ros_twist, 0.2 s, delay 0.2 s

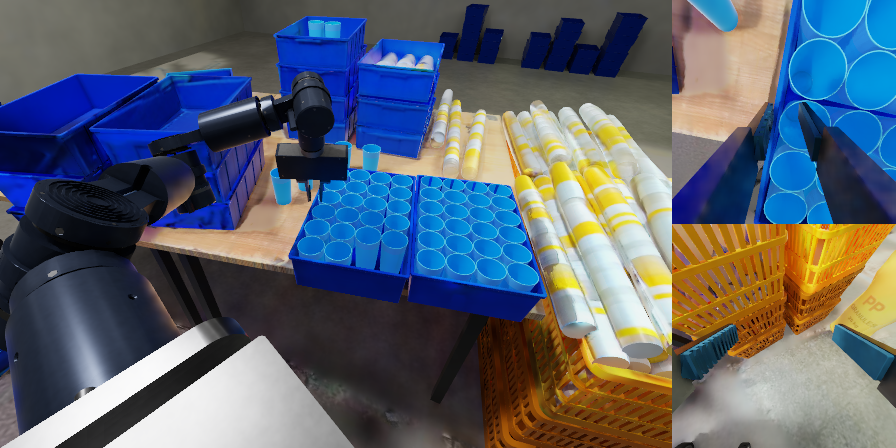R 645 -407 -56, 75 1 -67, -1 -100 -2, 92. L 542 599 147, 15 18 -97, 73 -69 -1, 24. Base. Head 48 41. Camera 124 60 645, 51 56 -66, 74 -67 0

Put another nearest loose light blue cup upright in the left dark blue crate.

right_twist: {linear: {x: 0.000, y: 0.000, z: 0.000}, angular: {x: 0.00, y: 0.00, z: 0.00}}
right_gripper: {position: 0.092}
left_twist: {linear: {x: 0.067, y: 0.288, z: 0.009}, angular: {x: 0.11, y: -0.07, z: -0.20}}
left_gripper: {position: 0.025}
cmd_vel: {linear: {x: 0.000, y: 0.000}, angular: {z: 0.01}}
head: {pan: 0.00, tilt: 0.00}
